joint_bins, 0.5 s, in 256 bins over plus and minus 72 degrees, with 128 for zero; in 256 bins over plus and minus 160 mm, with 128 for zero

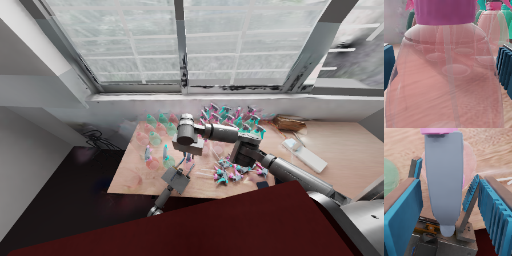R joints 158 -109 19 66 60 -104 -76, 319 -48 173, 0 0 -100, -45 -89 0, 40. L joints -66 -106 127 -63 23 -33 8, 312 -39 93, 70 -71 -1, -71 -70 0, 68. Torso joints 194. Base. Head -11 51. Camera 60 -15 754, 61 -12 -78, -20 -98 0

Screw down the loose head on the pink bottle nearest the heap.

126 127 132 127 123 126 161 80 128 128 128 128 128 128 128 208 128 128 128 128 128 128
